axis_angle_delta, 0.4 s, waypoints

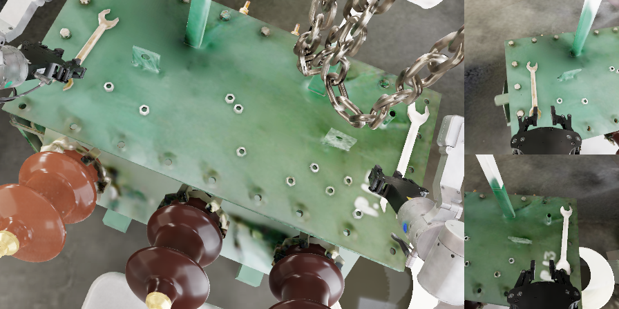R 464 -234 110, 64 10 -76, 8 -100 -6, 28. L 476 328 98, 61 -17 -77, -22 -98 4, 26. Camera 142 49 849, 34 -4 -94, 30 -94 14

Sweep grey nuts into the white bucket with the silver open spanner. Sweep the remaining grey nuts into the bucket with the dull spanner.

right position: 3.0 -6.1 -5.1; rotation: -0.13 0.93 -0.34 27.1; gripper: 2.7
left position: 2.9 1.5 -4.0; rotation: 0.29 0.95 0.12 24.1; gripper: 2.5
